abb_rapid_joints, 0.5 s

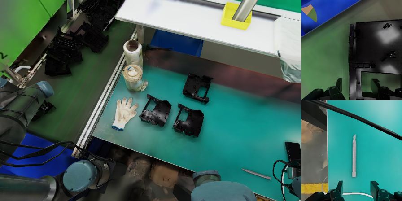R joints 26 -105 130 -119 -92 26, 270 -568 157, -1 -8 -100, 100 0 -1, 54. L joints 138 -79 119 -130 -90 80, 221 747 68, 0 0 -100, 53 85 0, 58. Camera 134 31 915, 37 12 -92, 31 -95 0
T_ROB_R: MoveAbsJ [26.3,-105.4,130.4,-118.9,-92.3,26.2], vmax, fine, tool0;
T_ROB_R: g_MoveTo 53.8;
T_ROB_L: MoveAbsJ [138.2,-78.9,119.2,-130.3,-90.1,80.3], vmax, fine, tool0;
T_ROB_L: g_MoveTo 58.3;

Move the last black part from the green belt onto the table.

T_ROB_L: MoveAbsJ [138.2,-77.4,120.4,-133.0,-90.1,80.3], vmax, fine, tool0;
T_ROB_L: g_MoveTo 18.3;
